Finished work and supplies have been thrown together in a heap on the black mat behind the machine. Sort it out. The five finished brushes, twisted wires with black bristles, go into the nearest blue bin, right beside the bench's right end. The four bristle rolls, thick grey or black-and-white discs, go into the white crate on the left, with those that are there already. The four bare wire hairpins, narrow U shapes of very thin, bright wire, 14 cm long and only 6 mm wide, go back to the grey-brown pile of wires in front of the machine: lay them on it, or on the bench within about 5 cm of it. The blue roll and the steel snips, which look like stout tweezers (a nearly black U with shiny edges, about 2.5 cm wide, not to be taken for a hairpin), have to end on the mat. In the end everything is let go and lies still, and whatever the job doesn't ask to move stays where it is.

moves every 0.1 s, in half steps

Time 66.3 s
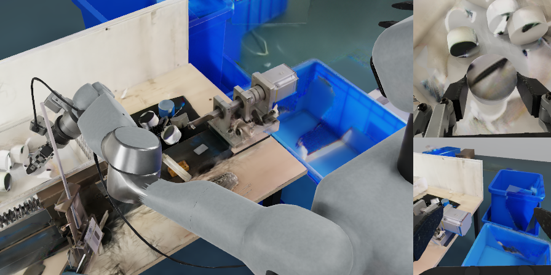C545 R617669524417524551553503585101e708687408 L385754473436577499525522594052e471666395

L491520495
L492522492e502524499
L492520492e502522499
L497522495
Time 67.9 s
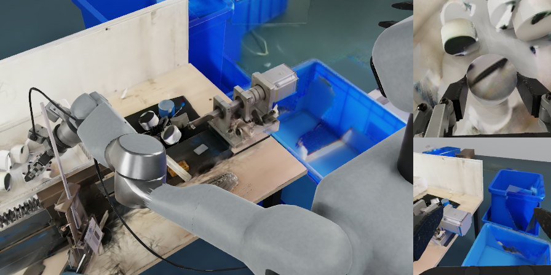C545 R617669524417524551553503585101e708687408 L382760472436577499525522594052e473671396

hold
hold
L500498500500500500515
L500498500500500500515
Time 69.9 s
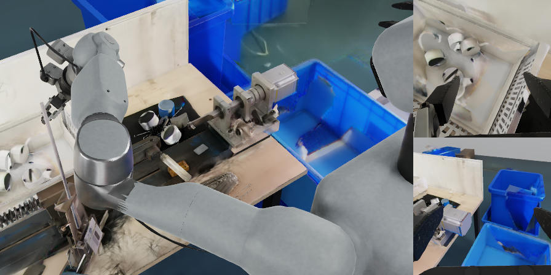C545 R617669524417524551553503585101e708687408 L403719490448582525543500590074e462649381

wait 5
L532512526503506497500e502502507
L614546582513520489500e512508524
L710582632522532479500e522514541
L771602637524540475500e528520554
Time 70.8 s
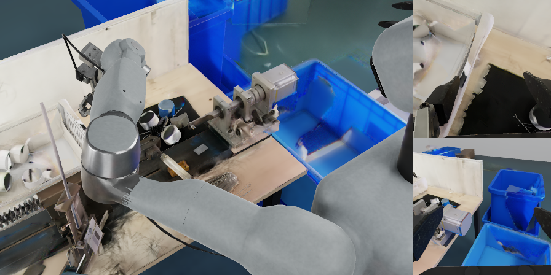C545 R617669524417524551553503585101e708687408 L432730509462582543556483581074e464651385

L757592604519536476500e530520550
L674562553511522482500e520514533
L568526515504508495500e509506513
L508504500
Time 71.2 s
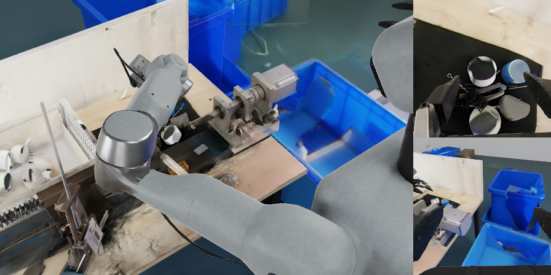C545 R617669524417524551553503585101e708687408 L462740520477582553564471571074e468653391

hold
hold
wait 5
L499524504502502499500
L498550508
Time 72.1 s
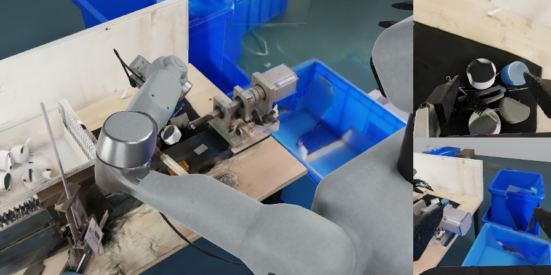C545 R617669524417524551553503585101e708687408 L462742521477581554564470571074e468655391

L495570503502502499500
L497564503504502499500e501554498
L496542499e498544493
L498532506
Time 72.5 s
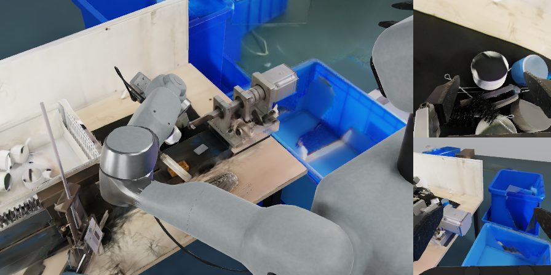C545 R617669524417524551553503585101e708687408 L461753522478580556565469569074e469663391

L496526515
L496530515
L497526512
L494522507
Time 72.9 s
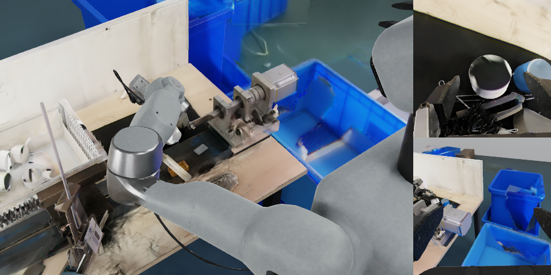C545 R617669524417524551553503585101e708687408 L460757525478580556565469569074e471666394

L496518505
L498518506
L500516506
L498516506
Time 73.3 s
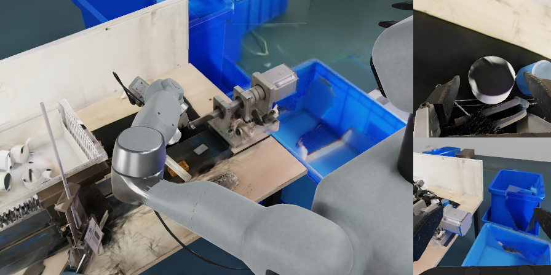C545 R617669524417524551553503585101e708687408 L459759526478580556565469569074e472667396

L499512504
L499510502500500500460
L502506501500500500460
L502506501500500500460
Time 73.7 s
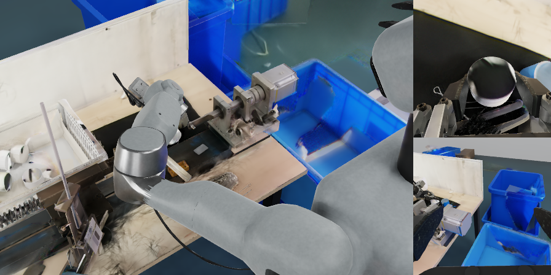C545 R617669524417524551553503585101e708687408 L459760527478579557565469569052e473668396

L500504500500500500460e499512496
L501504498498500499460e499512496
L502504499499500498460
hold
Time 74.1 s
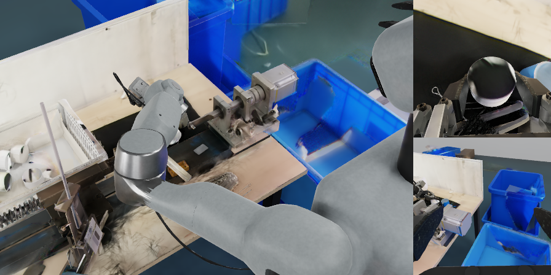C545 R617669524417524551553503585101e708687408 L459760527478580556565469569052e473669396

hold
hold
hold
hold
hold
